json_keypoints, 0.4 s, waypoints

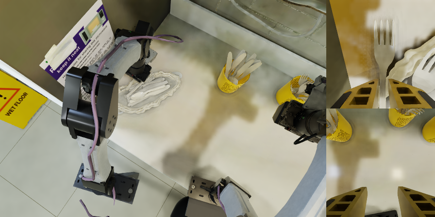R 219 -316 228, 31 -12 -94, -38 -93 -1, 38. L 395 134 27, 5 11 -99, -43 -90 -12, 11. Camera 63 12 760, 28 1 -96, 9 -100 1
{"right": {"points": [182.1, -301.8, 341.3, 230.0, -288.7, 228.3, 208.1, -342.5, 227.7]}, "left": {"points": [388.7, 121.2, 146.1, 388.1, 120.4, 25.0, 401.5, 148.3, 28.8]}}

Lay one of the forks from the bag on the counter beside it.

{"right": {"points": [182.1, -301.8, 341.6, 230.3, -288.2, 228.6, 207.9, -343.0, 228.0]}, "left": {"points": [384.0, 113.3, 173.5, 386.1, 119.5, 53.2, 394.7, 137.8, 56.1]}}
